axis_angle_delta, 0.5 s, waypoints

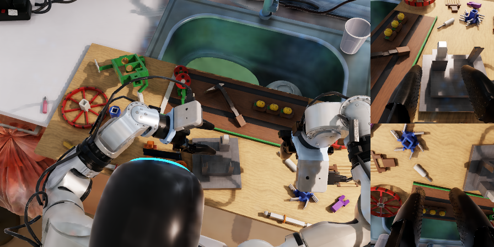R 255 -203 147, 10 5 -99, -14 99 4, 31. L 292 -38 90, 15 -86 -49, -99 -17 0, 48. Camera -90 -50 860, 47 8 -88, 16 -99 0

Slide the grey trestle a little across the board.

right position: 0.0 0.0 0.0; rotation: -0.59 -0.74 -0.31 0.1; gripper: 3.2
left position: 0.7 -3.4 -2.3; rotation: 0.98 -0.10 0.16 0.6; gripper: 4.3
